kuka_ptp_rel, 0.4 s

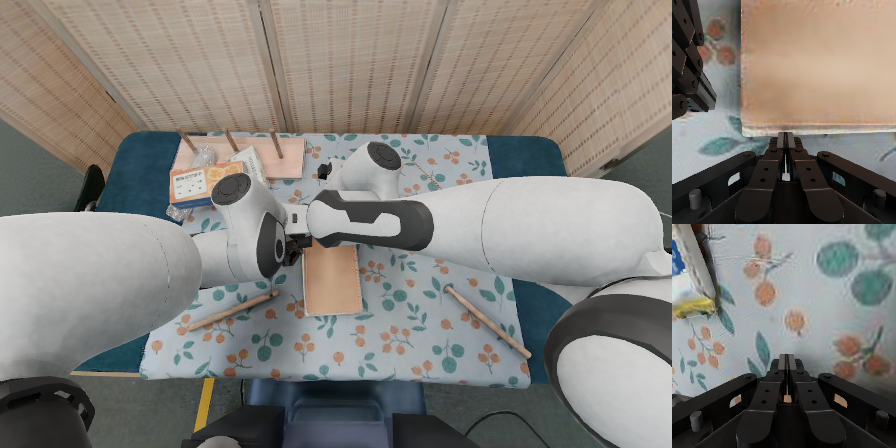R joints -11 43 38 -112 1 155 -35, 568 82 46, -2 44 -90, 10 -89 -44, 1. L joints -1 19 -11 -138 -21 158 47, 491 123 38, 1 -20 -98, -99 -10 1, 1. Camera 254 3 766, 40 3 -92, 5 -100 -1

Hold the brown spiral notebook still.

R: PTP_REL {A1 -0.42, A2 0.46, A3 0.39, A4 0.39, A5 -0.88, A6 -0.55, A7 0.62}
R: GRIP(0.2)
L: PTP_REL {A1 -0.36, A2 -0.13, A3 0.32, A4 -0.10, A5 -0.30, A6 -0.05, A7 0.24}
L: GRIP(0.0)
